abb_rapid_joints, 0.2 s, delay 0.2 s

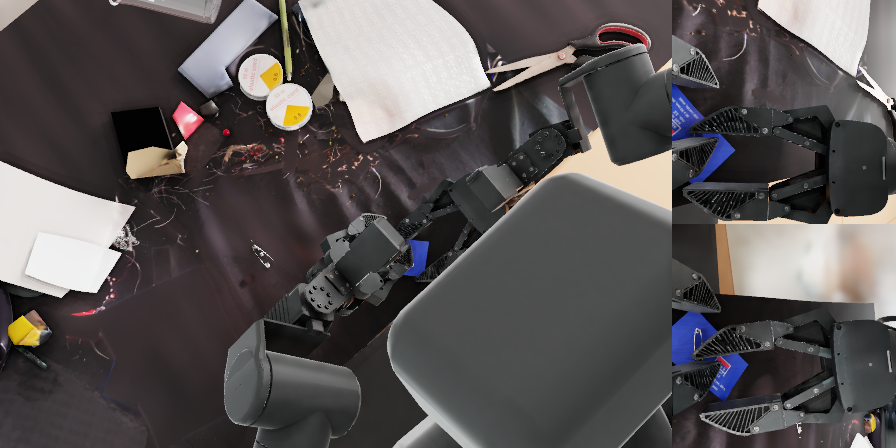R joints -21 -66 81 -108 -21 -11 22, 187 -69 15, -2 84 -55, 100 0 -3, 46. L joints 8 28 -47 -124 -25 41 -46, 222 -64 17, 10 -68 -72, -99 -10 -5, 47. Camera 138 91 1028, 14 -11 -98, -60 -80 0
T_ROB_R: MoveAbsJ [-21.2,-66.2,81.3,-107.7,-20.9,-11.5,21.5], vmax, fine, tool0;
T_ROB_R: g_MoveTo 45.9;
T_ROB_L: MoveAbsJ [7.6,28.2,-46.9,-123.5,-25.2,40.7,-45.5], vmax, fine, tool0;
T_ROB_L: g_MoveTo 47.3;

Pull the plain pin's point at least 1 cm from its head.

T_ROB_R: MoveAbsJ [-21.2,-66.3,81.4,-107.6,-20.9,-10.8,21.6], vmax, fine, tool0;
T_ROB_R: g_MoveTo 45.4;
T_ROB_L: MoveAbsJ [17.9,25.8,-42.7,-128.0,-26.3,46.6,-35.4], vmax, fine, tool0;
T_ROB_L: g_MoveTo 45.4;
